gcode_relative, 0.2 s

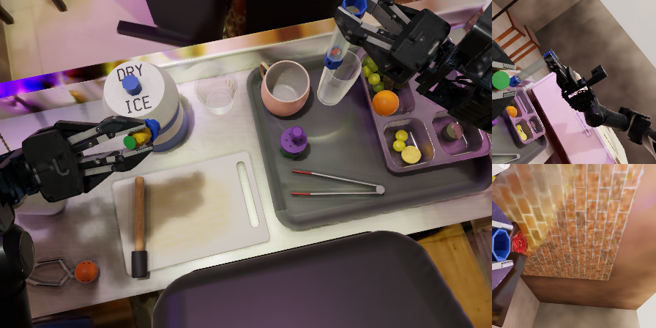R 444 -193 334, 77 64 0, 64 -77 5, 31. L 317 118 345, 14 -99 -8, -84 -7 -53, 22. Camera 152 15 821, 22 -4 -98, -20 -98 0

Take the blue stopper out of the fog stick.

T1 G91 G1 X4.0 Y-23.9 Z-6.2 A1.5 B1.0 C-3.6 S14.9
T2 G91 G1 X0.0 Y0.0 Z0.0 A0.0 B0.0 C0.0 S5.1
